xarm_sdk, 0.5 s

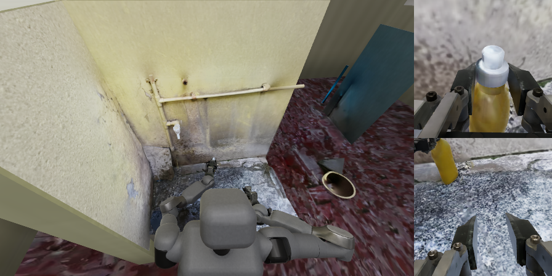R 421 -213 253, 79 14 -59, 16 -99 -1, 32. L 751 -24 177, 94 -19 -28, -21 -98 -1, 30. Camera -127 62 1368, 70 -2 -72, -1 -100 1
right.set_servo_cartesian([420.6, -213.1, 252.7, -178.9, -53.6, 8.4])
right.set_gripper_position(305)
left.set_servo_cartesian([750.7, -24.5, 176.9, -177.6, -73.7, -14.2])
left.set_gripper_position(293)

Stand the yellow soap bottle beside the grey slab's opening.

right.set_servo_cartesian([420.6, -213.2, 252.6, -178.9, -53.6, 8.4])
right.set_gripper_position(307)
left.set_servo_cartesian([741.6, 70.2, 198.7, -178.9, -74.9, -2.7])
left.set_gripper_position(0)
